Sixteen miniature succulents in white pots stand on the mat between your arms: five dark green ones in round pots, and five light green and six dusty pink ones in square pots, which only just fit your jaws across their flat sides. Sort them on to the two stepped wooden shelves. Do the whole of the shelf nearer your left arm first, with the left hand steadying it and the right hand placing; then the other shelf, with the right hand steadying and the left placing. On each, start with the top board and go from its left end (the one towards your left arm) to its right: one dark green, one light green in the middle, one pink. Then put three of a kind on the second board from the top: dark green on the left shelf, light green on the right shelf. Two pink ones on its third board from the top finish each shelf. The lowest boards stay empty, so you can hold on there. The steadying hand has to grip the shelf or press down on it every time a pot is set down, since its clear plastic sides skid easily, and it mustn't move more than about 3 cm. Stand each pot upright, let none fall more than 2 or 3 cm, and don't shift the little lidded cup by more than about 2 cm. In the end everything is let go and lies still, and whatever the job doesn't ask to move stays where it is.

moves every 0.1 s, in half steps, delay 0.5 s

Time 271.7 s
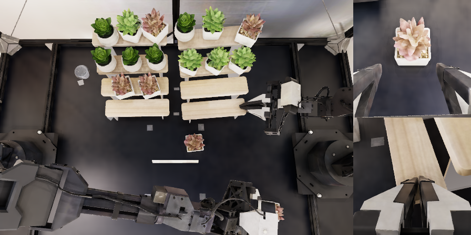C578 R546662297414549512514500599000 L551658223575566492489500401057

R504508496 L500496496
R504510496 L500496498
R504510496
R504510496
R504510496
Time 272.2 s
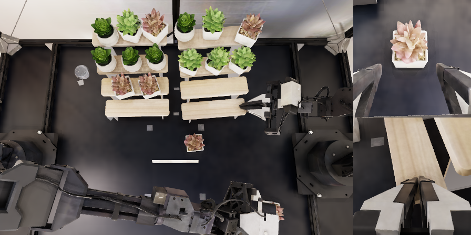C578 R546662297414549512514500599000 L552657222576565491489500401057

R504510496
R504510496
R504512496
R504512496
R504510496
R504510496
R504512496
R504510496
R504510496 L516522499
R504510496 L530544497500502500500
R504510496 L534564497
R504510496 L530576501
R504510496 L521554506
R504510496 L511532507
R504508496 L505518510
R504508496 L501518510
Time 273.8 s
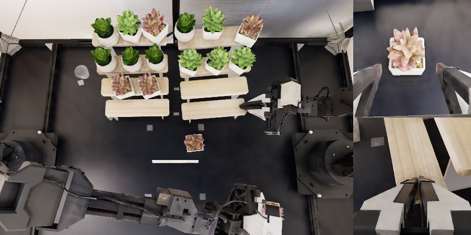C578 R546662297414549512514500599000 L556660221577564490487500401057

R504510496 L501520510
R504510496 L501520510
R504510496 L501516510
R504510496 L501508508
R504512496 L501504506
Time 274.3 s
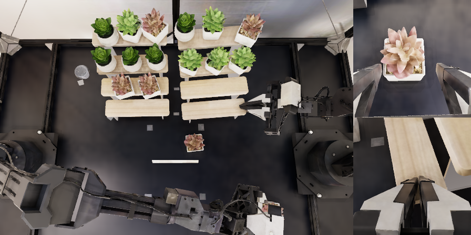C578 R546662297414549512514500599000 L558664220576564490487499401057

R504512496
R504512496
R504510496
R504510496 L510522499
R504510496 L520544498
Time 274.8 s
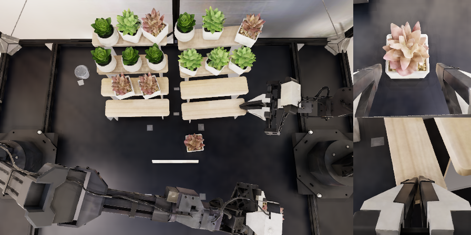C578 R546662297414549512514500599000 L558666221576564490487500401057

R504508496 L524546498
R504508496 L522540500
R504508496 L514518499
R504510496 L506506499
R504510496 L504498500
R504510496 L502496500
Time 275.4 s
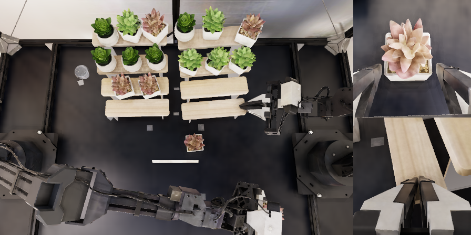C578 R546662297414549512514500599000 L560672221576565490487500401057

R504510496
R504510496 L500494500
R504510496 L500494500
R504510496
R504510496 L500496500
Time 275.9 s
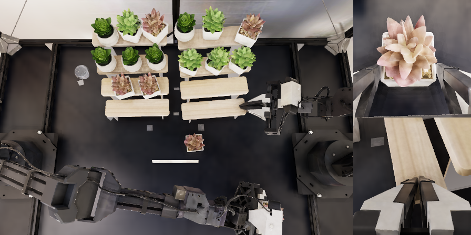C578 R546662297414549512514500599000 L562675220576565490487500401057

R504512496 L500496500
R504512496 L500496500
R504512496 L500496500
R504510496 L500496500
R504508496 L500496500
R504508496 L500496500
R504508496 L500496500
R504510496
R504510496 L500498500500498500472
R504510496 L500498500500498500472
R504510496 L500498500500500500480
R504510496 L500498498500500500480
R504512496 L500496498500500500480
R504512496 L500468498
R504512496 L500438496
R504510496 L499422512500496498490
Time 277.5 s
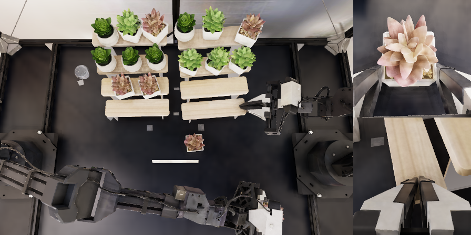C578 R546662297414549512514500599000 L562675221576565491488500401050

R504510496 L498410522500492496490
R504510496 L485408562500476496490
R504510496 L473416601500460498490
R504510496 L459422632502450500490
R504508496 L452426641504448500490
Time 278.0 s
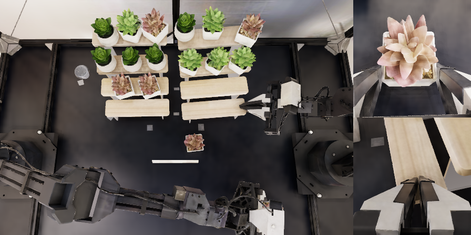C578 R546662297414549512514500599000 L561670221575566492489500401050

R504508496 L444434641504446500490
R504508496 L438442636504446500490
R504510496 L434448636504440500490
R504510496 L434452636504436502490
R504510496 L440468642504428502490
